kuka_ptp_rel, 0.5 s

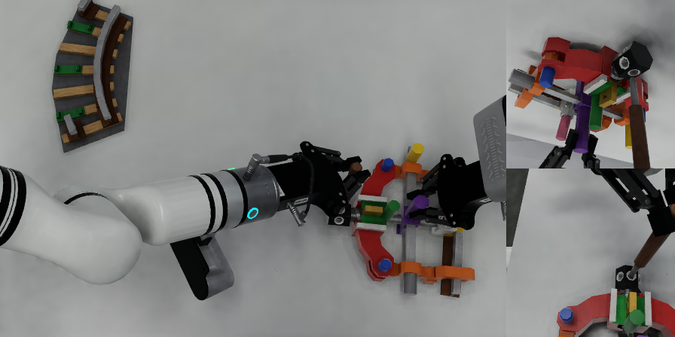R joints 37 73 43 64 -65 60 -90, 323 -195 98, -1 52 -86, 100 2 -1, 19. L joints -69 -94 4 -85 -121 -26 29, 346 -106 156, 35 -79 -50, 88 45 -10, 13. Camera 110 14 790, 35 0 -93, 0 -100 0

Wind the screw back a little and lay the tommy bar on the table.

R: PTP_REL {A1 -0.17, A2 -0.12, A3 0.01, A4 0.21, A5 0.00, A6 -0.05, A7 -0.01}
R: GRIP(0.0)
L: PTP_REL {A1 1.08, A2 -1.05, A3 -0.10, A4 1.84, A5 2.18, A6 0.41, A7 -1.29}
L: GRIP(0.0)
